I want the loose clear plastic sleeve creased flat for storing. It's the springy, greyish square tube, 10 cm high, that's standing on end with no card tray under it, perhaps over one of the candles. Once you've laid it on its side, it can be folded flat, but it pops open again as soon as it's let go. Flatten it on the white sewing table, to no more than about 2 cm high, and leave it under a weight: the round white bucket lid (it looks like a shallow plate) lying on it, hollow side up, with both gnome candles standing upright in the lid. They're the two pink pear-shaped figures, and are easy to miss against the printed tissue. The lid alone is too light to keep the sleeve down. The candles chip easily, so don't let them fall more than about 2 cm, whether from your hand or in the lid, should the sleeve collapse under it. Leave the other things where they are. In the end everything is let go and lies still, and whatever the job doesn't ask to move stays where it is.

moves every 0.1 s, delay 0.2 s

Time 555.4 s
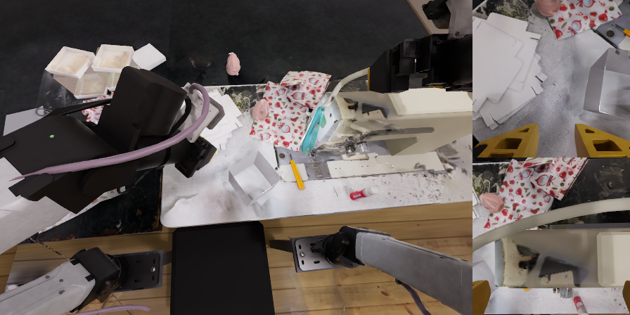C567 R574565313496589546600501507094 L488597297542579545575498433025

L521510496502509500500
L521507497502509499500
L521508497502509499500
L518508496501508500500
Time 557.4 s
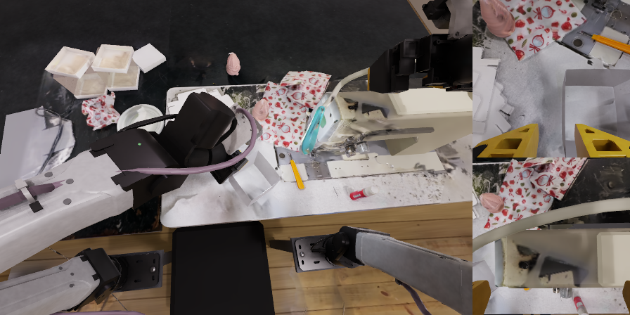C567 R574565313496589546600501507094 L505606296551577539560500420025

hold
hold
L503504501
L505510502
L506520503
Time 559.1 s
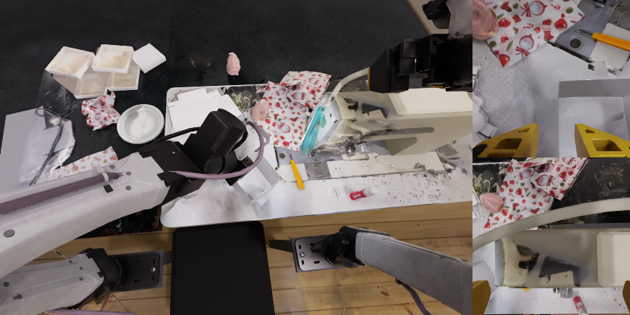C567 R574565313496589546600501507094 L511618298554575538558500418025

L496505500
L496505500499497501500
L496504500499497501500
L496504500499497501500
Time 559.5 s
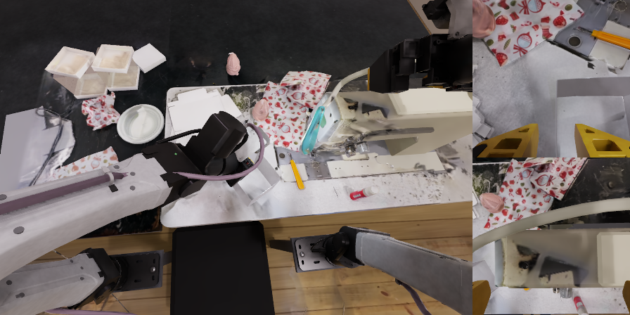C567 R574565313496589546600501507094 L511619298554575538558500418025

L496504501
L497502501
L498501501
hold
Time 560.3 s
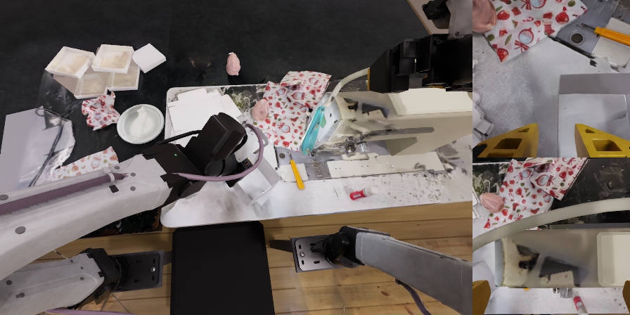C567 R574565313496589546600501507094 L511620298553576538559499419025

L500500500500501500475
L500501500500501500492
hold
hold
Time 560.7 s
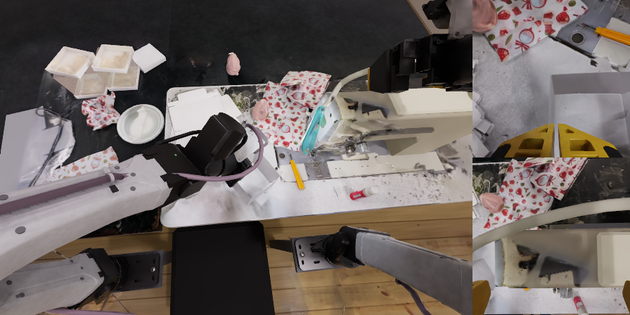C567 R574565313496589546600501507094 L511620298553576538559499420002

hold
L500495500
L499490500
L500480501
L500470501
L502466502
L504462505504500497499
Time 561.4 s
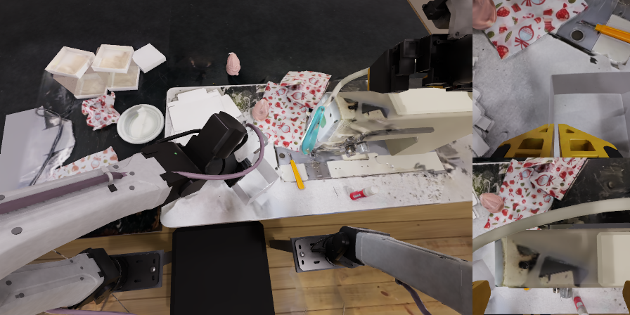C567 R574565313496589546600501507094 L510619297551578536559499420002

L507464507505500495499
L507466508506500494499
L506471506505500495499
L506473506505500495499
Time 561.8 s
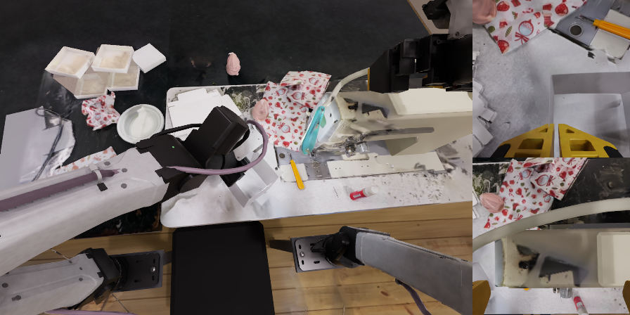C567 R574565313496589546600501507094 L509617296549580535560499420002

L506473506505500495499
L506473506505500495499
L505477505505500496499
L503487503503500498499
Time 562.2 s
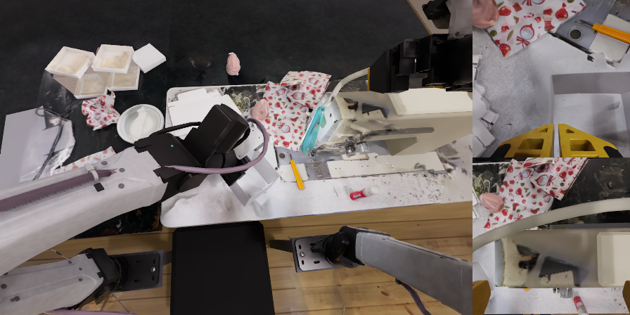C567 R574565313496589546600501507094 L510614297550579536560499420002

L501497501
hold
hold
L499501499498499500499
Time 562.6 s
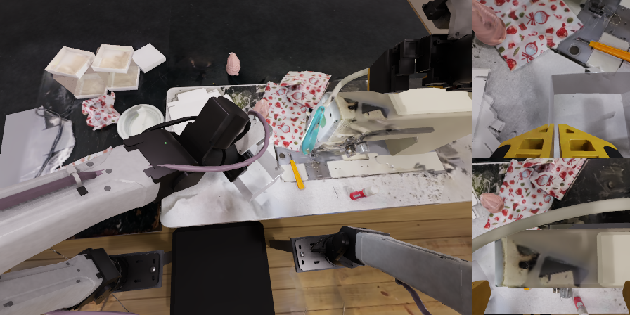C567 R574565313496589546600501507094 L511610298552576538559499420002

L497502498496498500499
L495502498493495500499
L494501498490491500499
L491501499486487500499
L490502499483485500499
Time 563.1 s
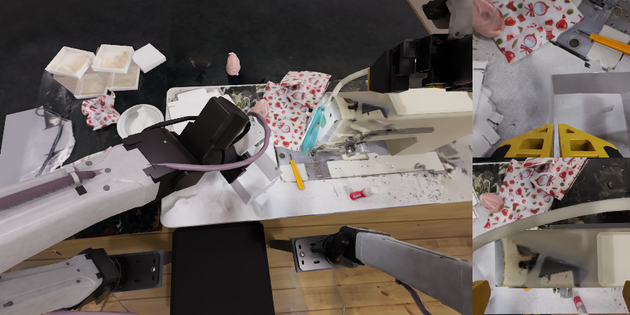C567 R574565313496589546600501507094 L509611297550579536561498421002

L490504498481483500499
L489507499479482499499
L488511498478481499499
L488512497477481499499
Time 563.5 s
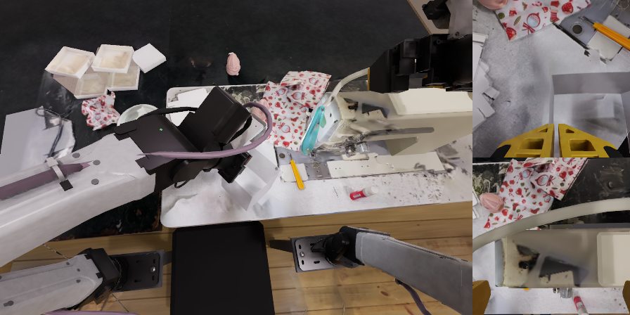C567 R574565313496589546600501507094 L506609294543585529570489430002

L489512496477482499499
L489511496477482499499
L488512495477482500499
L488512494477482500499
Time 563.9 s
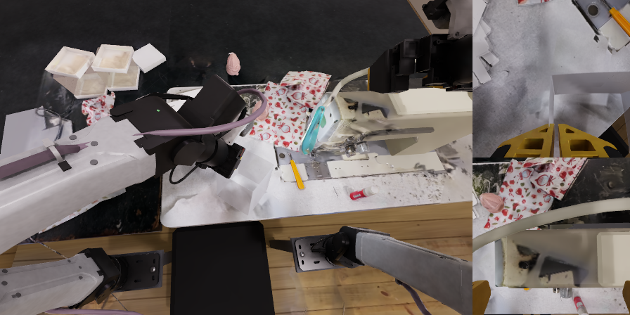C567 R574565313496589546600501507094 L501610293536591519582478447002

L487512494477481499499
L487512494477481499499
L486512493476481499499
L487512493476482499499
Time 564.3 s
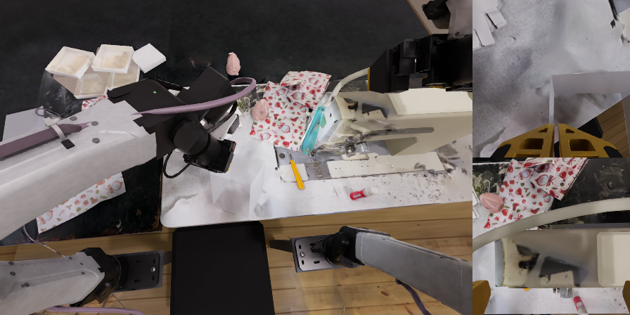C567 R574565313496589546600501507094 L496611290532595505590472467002

L487512492476482499499
L488512492477482499499
L487511492477482500499
L487510492477481500499
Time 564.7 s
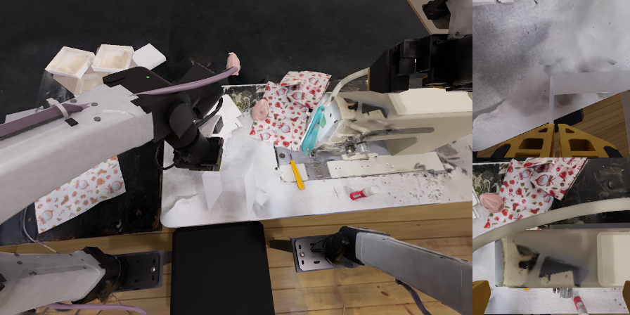C567 R574565313496589546600501507094 L490613288530595491595469489002

L487510492477481500499
L487510492476481499499
L488510492476481499499
L488510492476481499499
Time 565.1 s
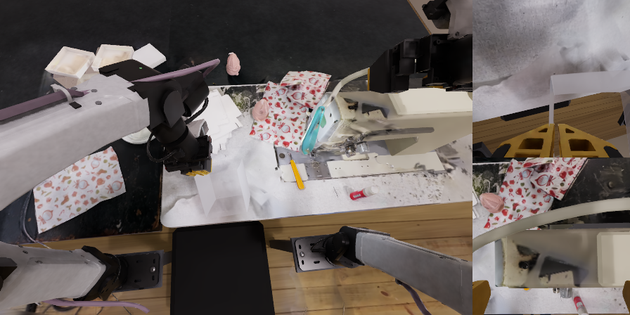C567 R574565313496589546600501507094 L484614286530593477595472512002

L489510492477481499499
L489511492477481500499
L489513492476481500499
L489515490475481500499
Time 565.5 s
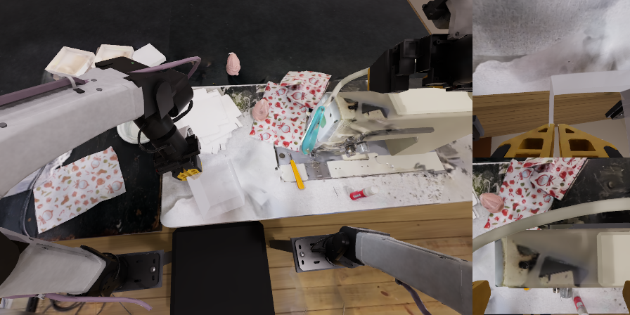C567 R574565313496589546600501507094 L479616284533587464592478533002

L489517490475481500499
L490518488475482500499
L491522487477484500499
L493523487479486500499
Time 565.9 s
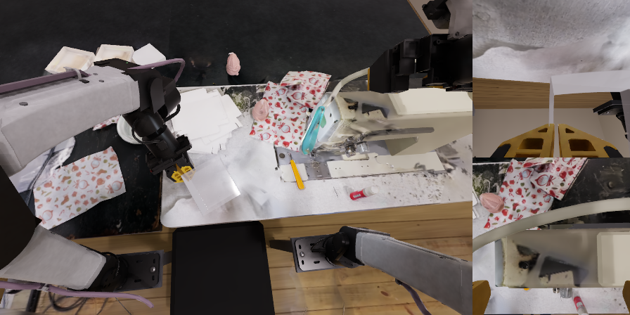C567 R574565313496589546600501507094 L475618283539580454585487550002

L495520488483489500499
L498518490487491499499
L499517491489492499499
L499518491490493499499
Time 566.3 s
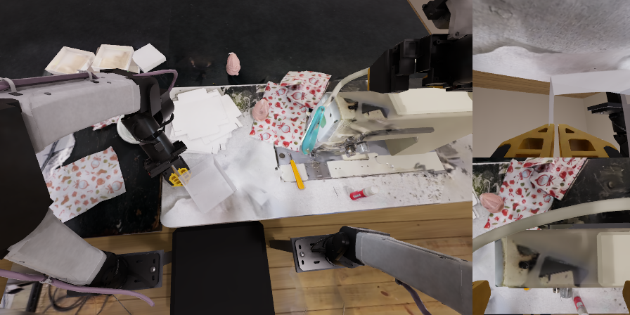C567 R574565313496589546600501507094 L472623281542574448580496559002

L499518491490494500499
L499515491491494500499
L499515492491494499499
L499515491491495499499
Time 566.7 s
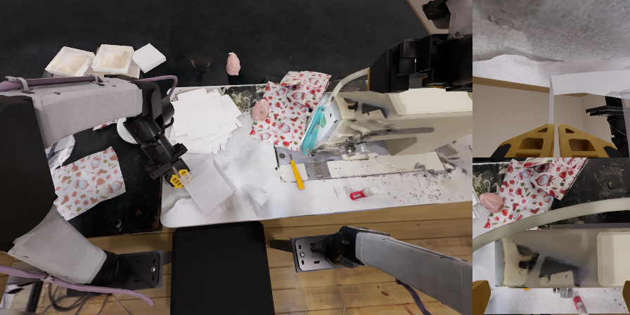C567 R574565313496589546600501507094 L472626281543573447579497561002

L499514491491495499499
L499512491492495499499
L499510491492495499499
L499509491492495499499
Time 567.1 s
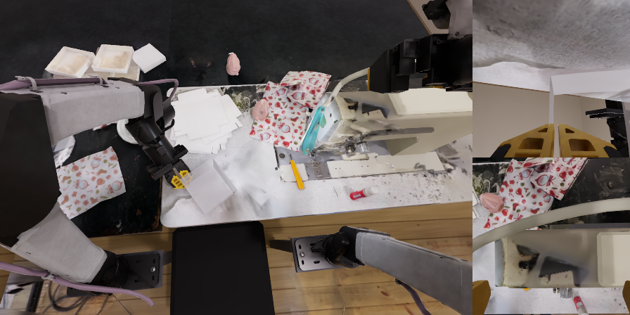C567 R574565313496589546600501507094 L472628281544573447579498562002

L499509491492495499499
L499509491492495499499
L499507493494496500499
L500503497496497500499
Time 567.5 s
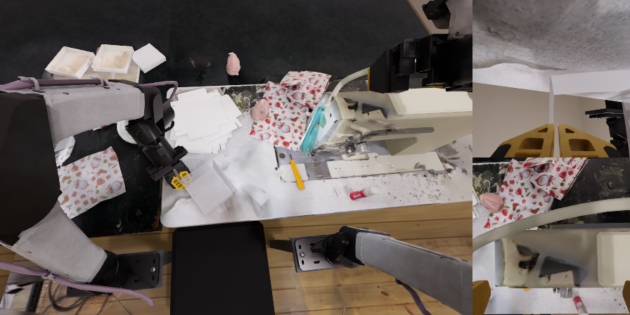C567 R574565313496589546600501507094 L472629280545571446578499563002

hold
hold
hold
hold
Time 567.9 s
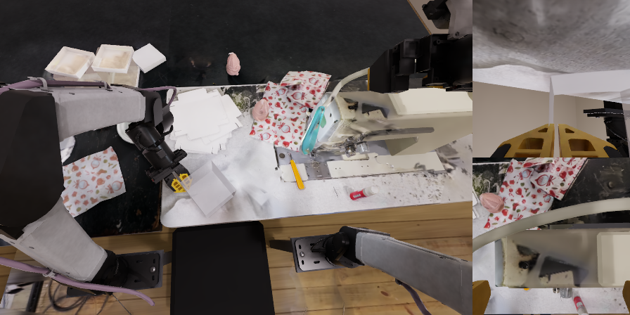C567 R574565313496589546600501507094 L472630279546569444576501565002

hold
L499500500500501500523
L499500500500501500523
L499500500500501500516
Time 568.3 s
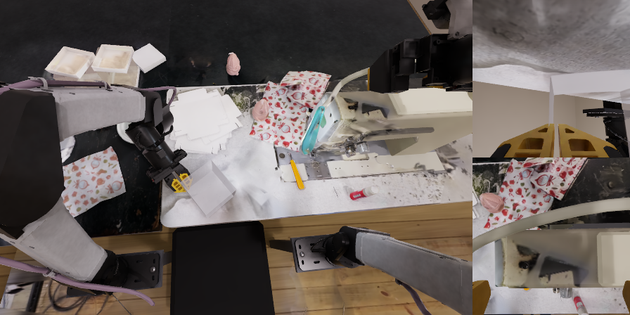C567 R574565313496589546600501507094 L472630279547569444576502565005

hold
hold
hold
L498497502
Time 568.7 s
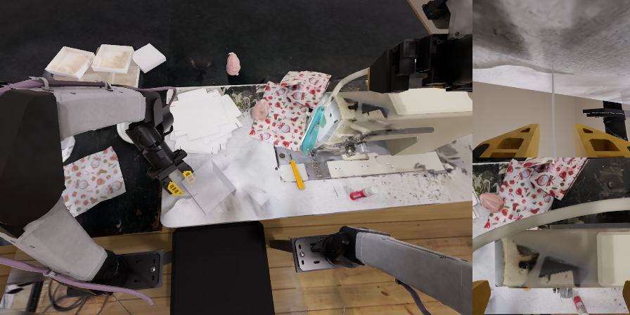C567 R574565313496589546600501507094 L472630279547568444576502565023

L496494505
L494490513504501500500
L492487520508503501500
L492486526513505502500
L492486529517507503500
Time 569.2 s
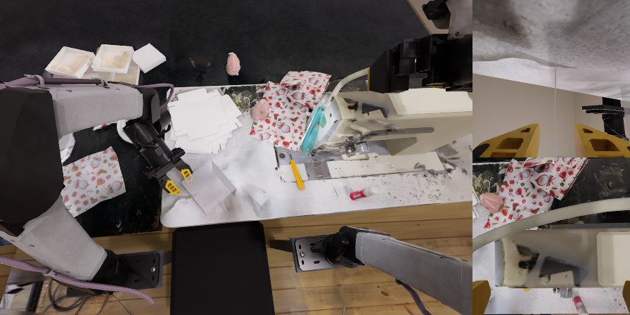C567 R574565313496589546600501507094 L471628280547568443575503566023

L495487531521509504500
L497487531524510505500
L500488534527511506500
L502486538530511506500
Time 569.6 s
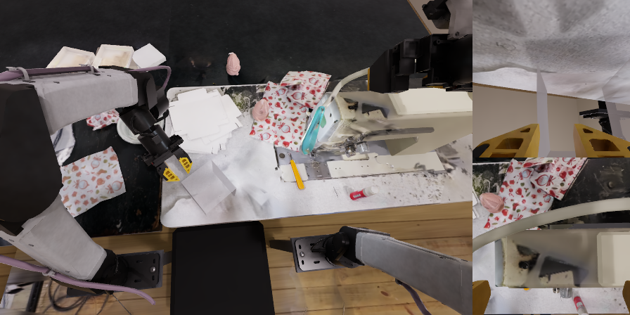C567 R574565313496589546600501507094 L470626288544575450578496563023

L507486540530512506540
L509486541530512506540
L511487544530512507535
L511486545529512507516
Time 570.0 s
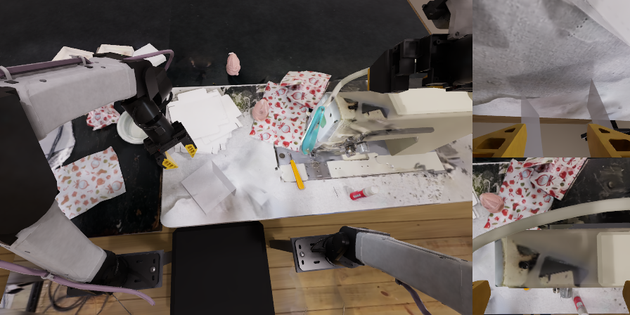C567 R574565313496589546600501507094 L470625299537587467583485554052

L512485546530512507508
L512486546529512507500
L512487545528511507500
L512487546528511507500
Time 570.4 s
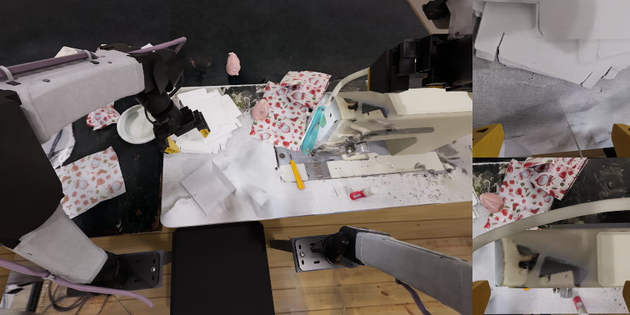C567 R574565313496589546600501507094 L474625313531594489589476540077

L513488545528511508500
L513490544527511509500
L514491544527511509500
L513493545526511509500
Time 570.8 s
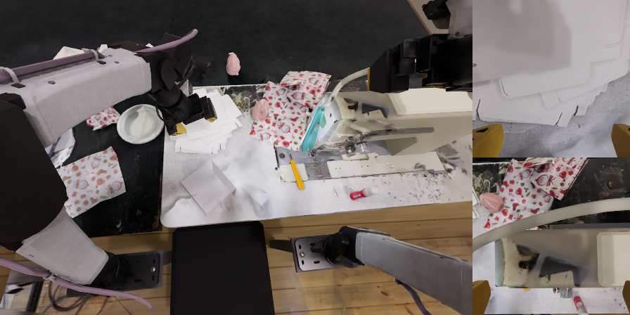C567 R574565313496589546600501507094 L478624326528595512592470524077

L513494544525511509500
L513494543525511510500
L514493543526510509500
L515492543526510509500
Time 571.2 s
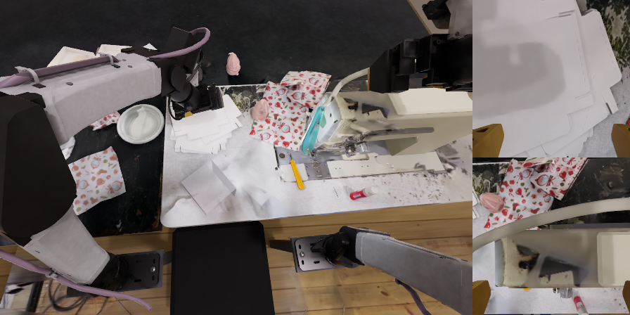C567 R574565313496589546600501507094 L482624340526590535595470507077

L515494541525510510500
L514498540523510511500
L515498540522509510500
L517495542521509510500
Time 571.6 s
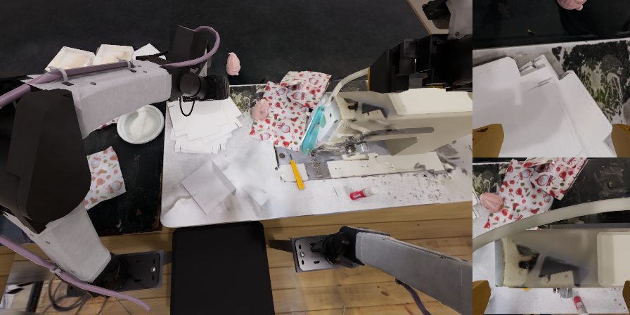C567 R574565313496589546600501507094 L486622355526578556596475490077

L516490537519507508500
L518487539518507507500
L519486541518507506500
L519487542518506506500
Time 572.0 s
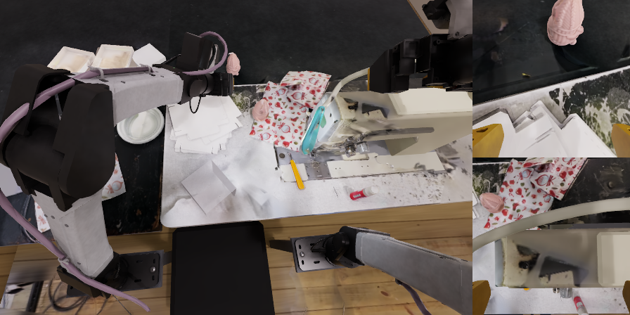C567 R574565313496589546600501507094 L489625367527569568596483479077

L514489530514505505500
L512490526512504505500
L511487525512503504500
L511485526513503503500
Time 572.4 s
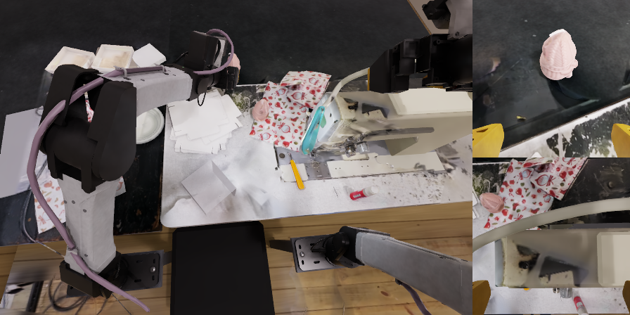C567 R574565313496589546600501507094 L494625378529560574595490471077

L510487522511502503500
L509489518509502502500
L509489515508501502500
L509487513508501501500
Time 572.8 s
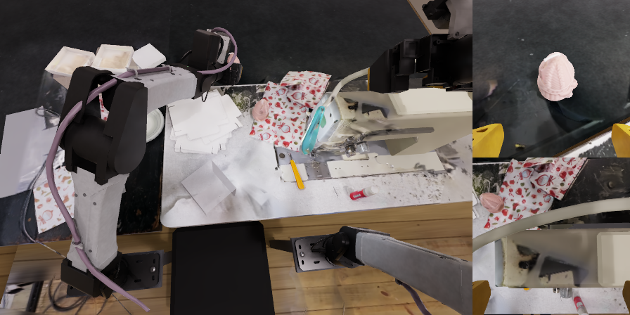C567 R574565313496589546600501507094 L496625384531555578594494467077

L509487513508501501500
L508487514508501501500
L508488514508501501500
L508488512507501501500
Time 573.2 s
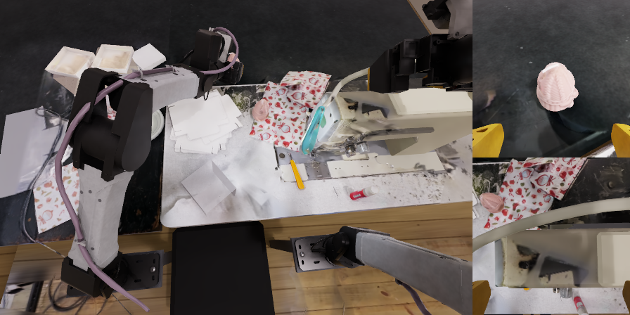C567 R574565313496589546600501507094 L497625387531552579594496465077

L506488509506501501500
L505487507505500501500
L505487506505500501500
L504488506505500500500
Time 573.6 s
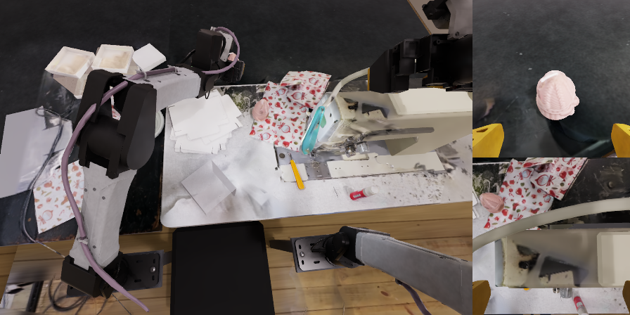C567 R574565313496589546600501507094 L498625389532550580593498464077

L504489505504500500500
L504491504504500500500
L503494502
L501498501
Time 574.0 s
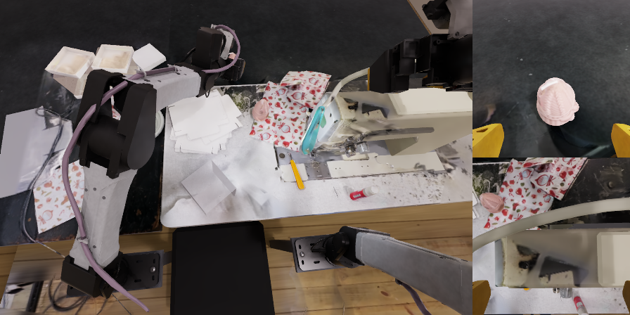C567 R574565313496589546600501507094 L499623390532548581593498464077

hold
hold
hold
hold
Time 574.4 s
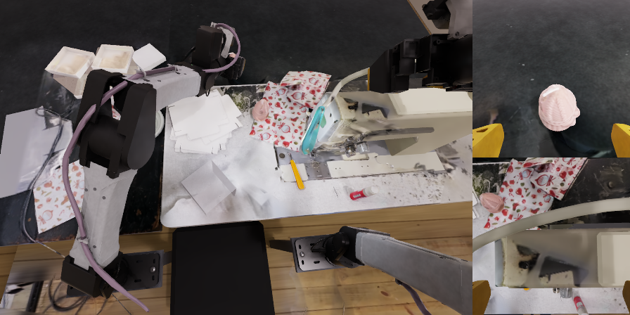C567 R574565313496589546600501507094 L498622391532547582593499464077

hold
L502505504499500500506
L503510508499500500506
L506519515
L507528519
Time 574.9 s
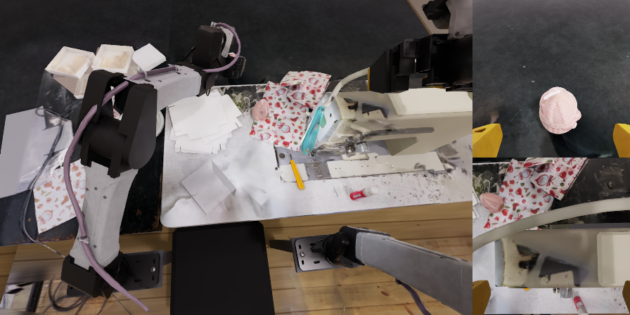C567 R574565313496589546600501507094 L499622392532546583594499465081

L505523513
L504522511498501501500
L505516511
L505509511
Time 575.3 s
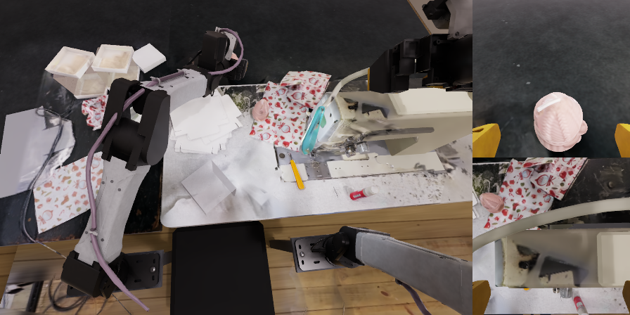C567 R574565313496589546600501507094 L501630397532547583594499465083

L504513508
L504513506
L504513506
L503511504
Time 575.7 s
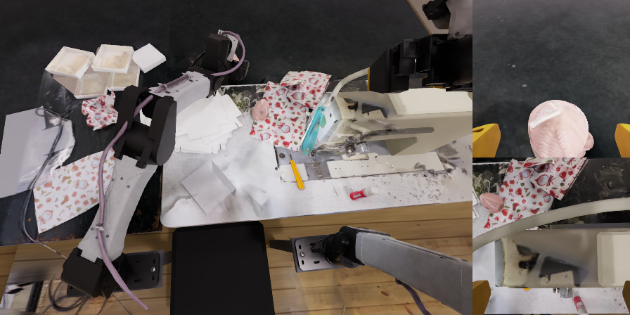C567 R574565313496589546600501507094 L503634401532546583593500464083

L503509504
L503508503
L503507503
L503509503
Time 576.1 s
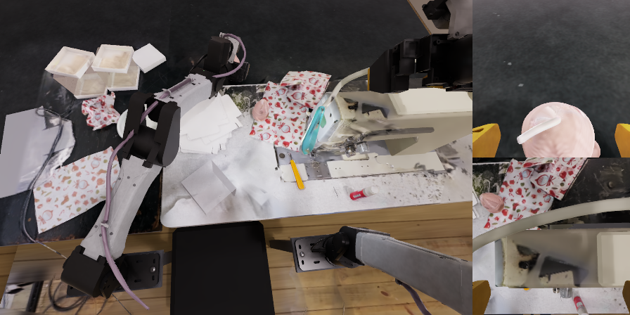C567 R574565313496589546600501507094 L504638403532546583593500464083

L502508502
L502506500
L501503499
L501501499
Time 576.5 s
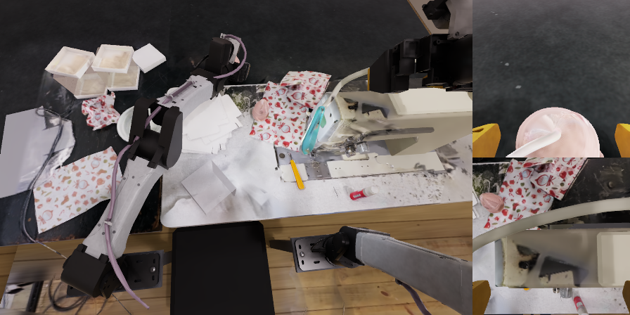C567 R574565313496589546600501507094 L504640405532546583593500464083

L501501499
L501502498
L501502498
L501502499
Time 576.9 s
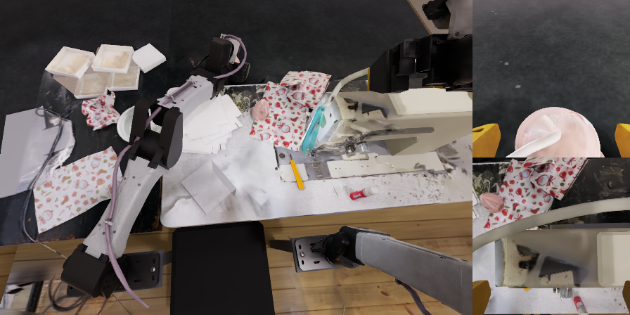C567 R574565313496589546600501507094 L504640405532546583593500464083

L500502499
hold
hold
hold
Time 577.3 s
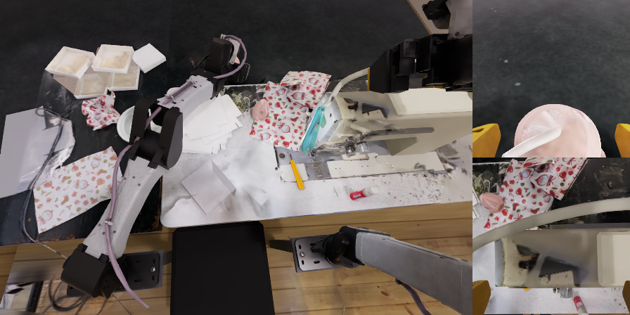C567 R574565313496589546600501507094 L504640405531547582593500464083

L501500500500500500464
L501500500500500500464
L501500500500500499481
L500500500500500500494
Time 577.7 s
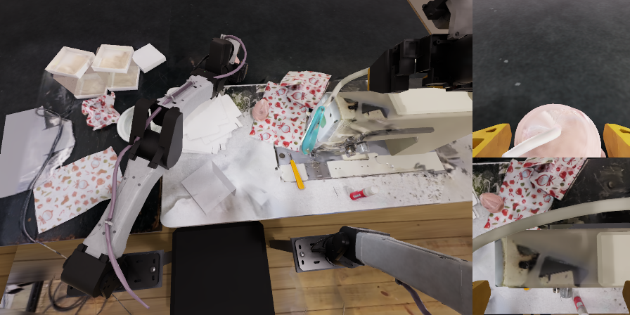C567 R574565313496589546600501507094 L504640404532547582593500464060

L500500500500500500494
L500500500500500500493
L500496499
L499491498500500500504
L493483493
L487476487500499500490
L478470479499497500490
L470464477501496499504
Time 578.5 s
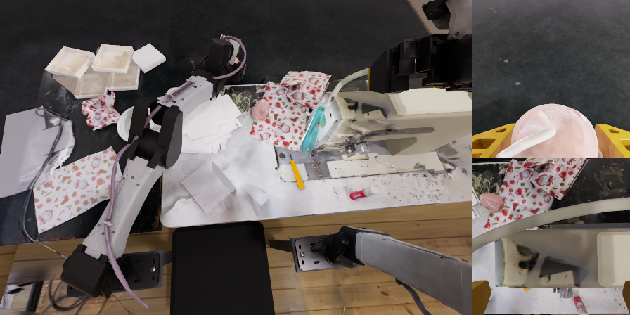C567 R574565313496589546600501507094 L504640403532547582593500464053

L468460480502495499500
L462457482503494498500
L460454481505494498490
L459451479506493498490
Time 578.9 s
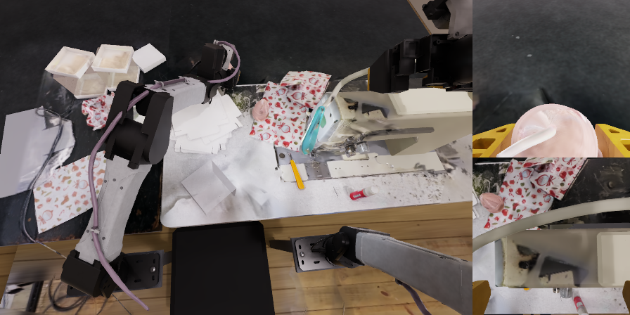C567 R574565313496589546600501507094 L497640395529552580594500466053

L469450486506494498504
L470449486507494497500
L468451482508494497500
L462455477506493498490
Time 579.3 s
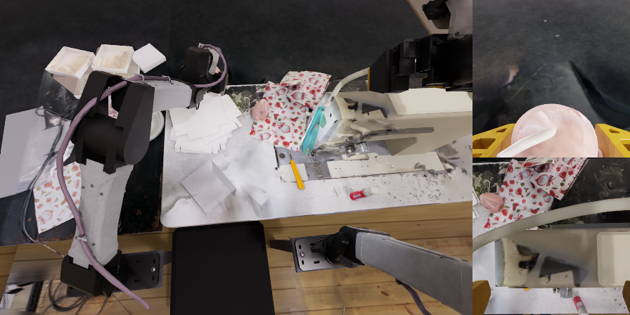C567 R574565313496589546600501507094 L486637388525553581595500470053

L468461482505494498490
L468461482506493498504
L466461479506493498500
L461460475506492498500
